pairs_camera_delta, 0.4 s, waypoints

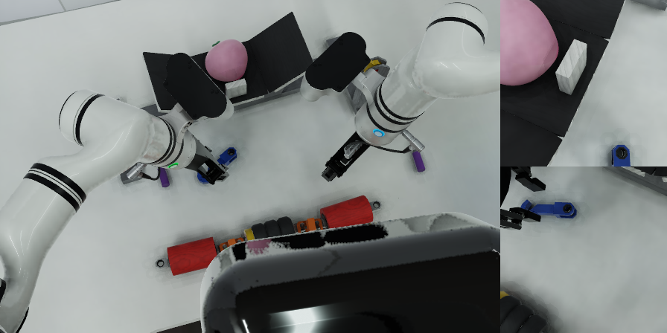R 127 -3 909, -22 36 91, 64 -65 41, 30. L -57 -8 946, 29 11 95, 65 71 -28, 32. Camera 922, 0 -37 -93

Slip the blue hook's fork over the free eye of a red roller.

R: rotation rx=+0.1 ry=-0.1 rz=+0.0 grip=+1 | L: position x=+8 y=-5 z=+7 rotation rx=+0.0 ry=+0.2 rz=+0.0 grip=-1
